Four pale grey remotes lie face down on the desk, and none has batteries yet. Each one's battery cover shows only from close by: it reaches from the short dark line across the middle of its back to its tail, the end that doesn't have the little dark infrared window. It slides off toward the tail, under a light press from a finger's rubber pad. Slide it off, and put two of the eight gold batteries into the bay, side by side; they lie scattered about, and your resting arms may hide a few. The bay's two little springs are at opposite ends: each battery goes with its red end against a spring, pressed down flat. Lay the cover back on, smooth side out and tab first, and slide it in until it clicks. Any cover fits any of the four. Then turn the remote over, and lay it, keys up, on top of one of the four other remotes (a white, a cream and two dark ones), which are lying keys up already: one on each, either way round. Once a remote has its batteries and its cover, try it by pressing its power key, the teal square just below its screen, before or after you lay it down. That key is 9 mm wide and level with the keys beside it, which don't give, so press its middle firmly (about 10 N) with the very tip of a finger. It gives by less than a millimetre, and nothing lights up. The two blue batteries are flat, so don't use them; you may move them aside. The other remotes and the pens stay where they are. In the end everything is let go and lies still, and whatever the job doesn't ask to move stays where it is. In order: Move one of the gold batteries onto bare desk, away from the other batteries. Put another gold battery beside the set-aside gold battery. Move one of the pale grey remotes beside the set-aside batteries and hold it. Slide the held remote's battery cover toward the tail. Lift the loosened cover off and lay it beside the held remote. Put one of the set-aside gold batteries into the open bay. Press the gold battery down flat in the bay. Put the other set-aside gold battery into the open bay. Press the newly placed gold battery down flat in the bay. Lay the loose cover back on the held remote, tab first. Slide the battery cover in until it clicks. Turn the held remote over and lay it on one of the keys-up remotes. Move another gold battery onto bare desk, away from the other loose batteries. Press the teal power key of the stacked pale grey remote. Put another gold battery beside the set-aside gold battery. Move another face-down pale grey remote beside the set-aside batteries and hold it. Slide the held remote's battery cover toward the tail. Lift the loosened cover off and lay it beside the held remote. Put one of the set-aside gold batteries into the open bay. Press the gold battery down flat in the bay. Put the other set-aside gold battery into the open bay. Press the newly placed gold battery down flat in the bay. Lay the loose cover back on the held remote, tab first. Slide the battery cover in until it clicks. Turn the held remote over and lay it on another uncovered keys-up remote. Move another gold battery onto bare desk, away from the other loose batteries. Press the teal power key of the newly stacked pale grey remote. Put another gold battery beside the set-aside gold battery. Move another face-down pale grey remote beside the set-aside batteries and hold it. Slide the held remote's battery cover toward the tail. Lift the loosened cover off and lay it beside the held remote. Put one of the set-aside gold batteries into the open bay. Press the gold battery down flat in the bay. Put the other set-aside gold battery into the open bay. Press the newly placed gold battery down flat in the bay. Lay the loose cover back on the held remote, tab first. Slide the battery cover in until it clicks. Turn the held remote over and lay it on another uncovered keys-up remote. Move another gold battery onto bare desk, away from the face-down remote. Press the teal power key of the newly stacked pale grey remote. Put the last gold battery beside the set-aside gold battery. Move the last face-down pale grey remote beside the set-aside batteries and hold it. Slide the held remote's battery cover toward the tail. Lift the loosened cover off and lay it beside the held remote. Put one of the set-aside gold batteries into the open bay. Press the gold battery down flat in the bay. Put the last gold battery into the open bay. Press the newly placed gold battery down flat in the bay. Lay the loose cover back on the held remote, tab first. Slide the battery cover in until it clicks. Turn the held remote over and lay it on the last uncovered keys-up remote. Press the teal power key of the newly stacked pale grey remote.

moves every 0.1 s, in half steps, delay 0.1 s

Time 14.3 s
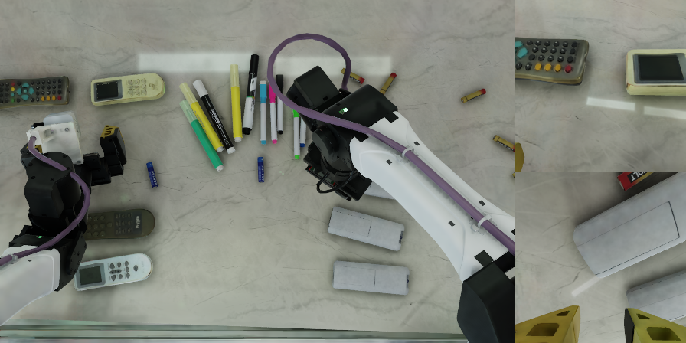C579 R530698287505600493581491442035 L424700308483553583598504518094

R570488529514422513512
R582490537515410517507
R574494539515406517500
R545500532514422515500
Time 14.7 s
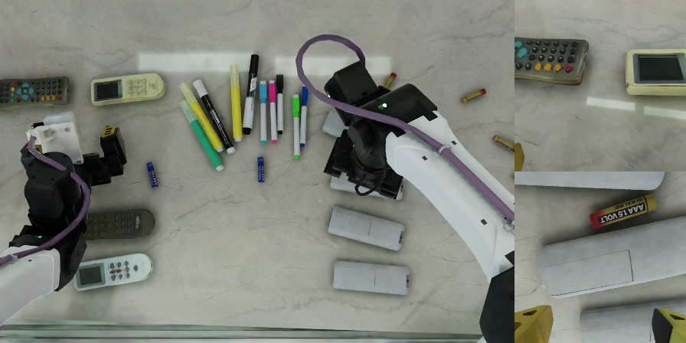C579 R542699289504600493595494468057 L424700308483553583598504518094

R523506525512440513500
R504502522511460512500
R495498522511476512500
R494494518511486510500
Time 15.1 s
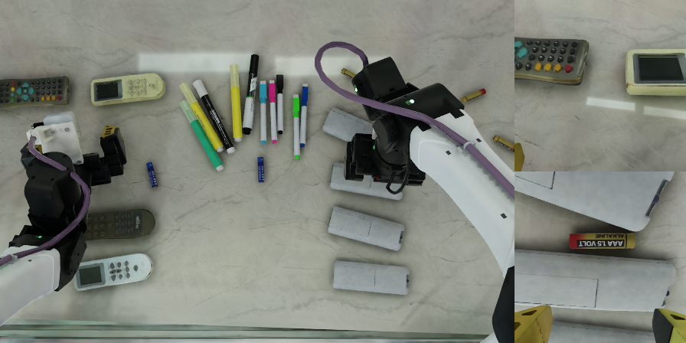C579 R547700291503600494600497494058 L424700308483553583598504518094

R494494516509492510500
R495494514509494510500
R495494514509496510500
R495494514508498508500
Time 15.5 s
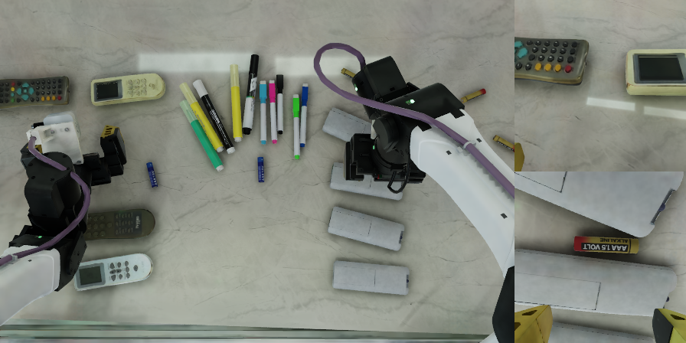C579 R547701291502600495600498498058 L424700308483553583598504518094

R497492511508498508500
R496492507508498506500
R497492505505498505500
R497494503
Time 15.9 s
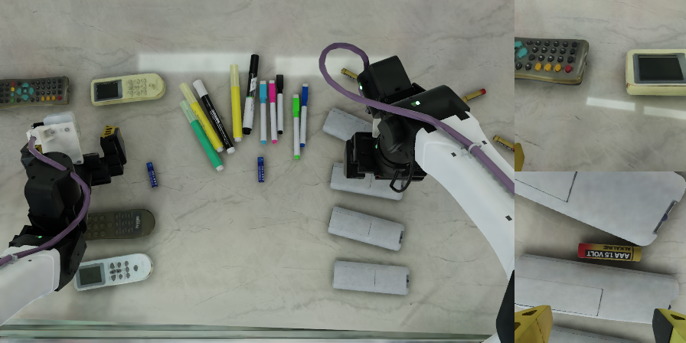C579 R547700293499600498600501499058 L424700308483553583598504518094

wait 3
R502504501499504498500
R503508505
R507516511499510496500
R510524516498514494500
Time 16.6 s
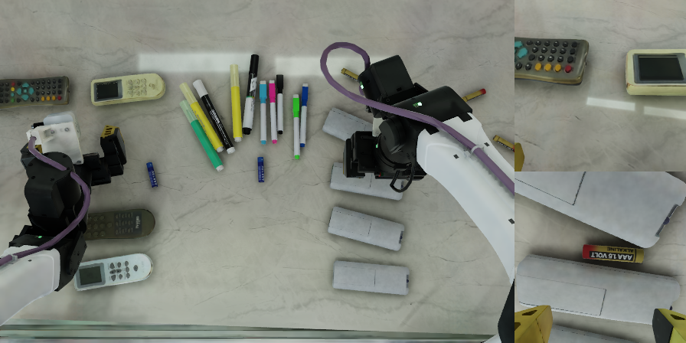C579 R546700293498600499600502499058 L424700308483553583598504518094

R511532518496516493500
R511538520496518493500
R508542516494516493500
R505540517497512495500
